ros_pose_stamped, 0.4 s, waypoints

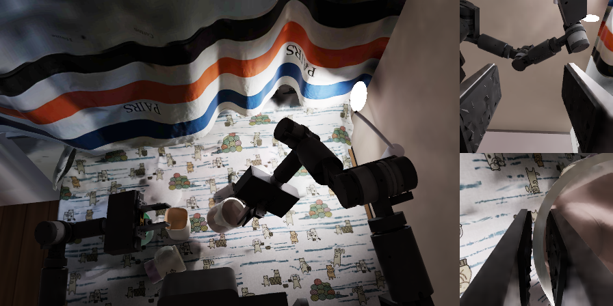R 350 -98 144, -33 60 -73, 29 80 53, 8. L 344 105 258, -6 -94 33, 100 -6 3, 41. Camera -46 -44 1233, 49 -3 -87, -11 -99 -2
right_pose: {position: {x: 0.3500, y: -0.0978, z: 0.1442}, orientation: {x: -0.089, y: -0.926, z: -0.304, w: 0.206}}
right_gripper: {position: 0.0078}
left_pose: {position: {x: 0.3437, y: 0.1051, z: 0.2577}, orientation: {x: 0.428, y: 0.387, z: -0.588, w: 0.566}}
left_gripper: {position: 0.0407}

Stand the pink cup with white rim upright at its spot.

right_pose: {position: {x: 0.3522, y: -0.1353, z: 0.1207}, orientation: {x: -0.273, y: -0.914, z: -0.191, w: 0.230}}
right_gripper: {position: 0.0000}
left_pose: {position: {x: 0.3436, y: 0.1051, z: 0.2576}, orientation: {x: 0.428, y: 0.387, z: -0.589, w: 0.566}}
left_gripper: {position: 0.0404}
